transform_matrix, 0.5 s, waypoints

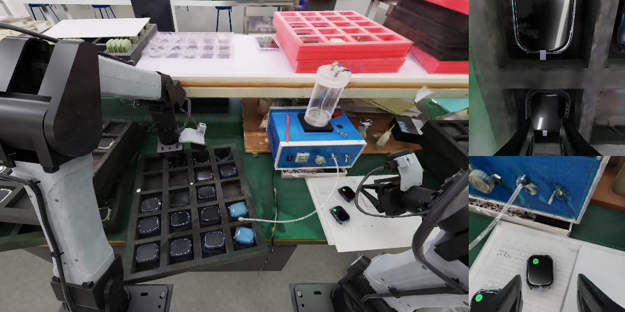R 239 -359 88, 77 26 -59, 33 -94 2, 47. L 370 172 50, 5 1 -100, -98 -19 -5, 25. Camera -62 2 516, 69 -2 -72, -1 -100 1
right matrix: 0.550 0.333 0.766 0.239 0.216 -0.942 0.255 -0.359 0.807 0.025 -0.590 0.088; gripper: 0.047
left matrix: 0.192 -0.980 0.046 0.370 -0.981 -0.191 0.015 0.172 -0.006 -0.048 -0.999 0.050; gripper: 0.025

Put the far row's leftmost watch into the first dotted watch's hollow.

right matrix: 0.563 0.342 0.752 0.235 0.187 -0.939 0.287 -0.322 0.805 -0.021 -0.593 0.152
left matrix: 0.192 -0.980 0.049 0.368 -0.981 -0.191 0.014 0.172 -0.004 -0.051 -0.999 0.047; gripper: 0.024
